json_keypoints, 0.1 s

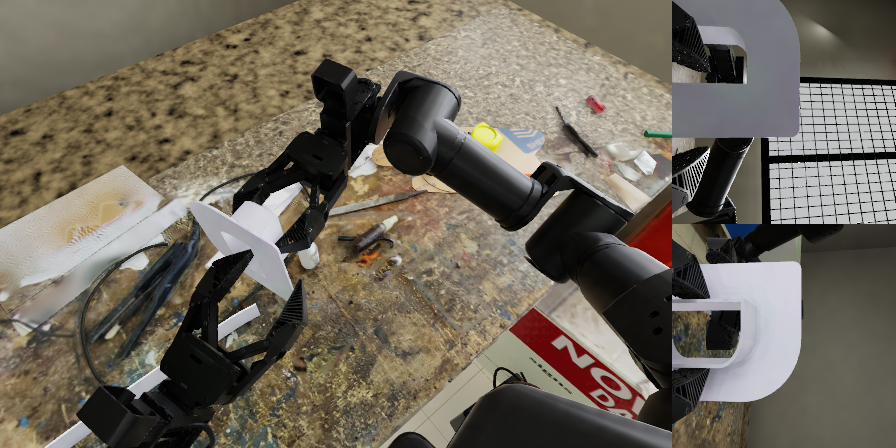R 426 -96 318, -18 98 -9, 98 18 0, 54. L 378 -98 321, 17 -95 26, -98 -18 -1, 68. Camera 168 23 748, 39 -40 -83, -72 -70 0
{"right": {"points": [447.2, -213.8, 327.9, 389.2, -102.9, 317.6, 462.4, -89.5, 317.8]}, "left": {"points": [357.6, 16.2, 290.3, 335.0, -105.9, 321.0, 421.9, -89.8, 321.6]}}

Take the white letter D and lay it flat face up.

{"right": {"points": [447.4, -213.9, 327.9, 396.9, -101.6, 317.6, 455.0, -91.0, 317.7]}, "left": {"points": [356.3, 15.4, 289.7, 351.9, -103.3, 320.8, 402.7, -93.9, 321.1]}}
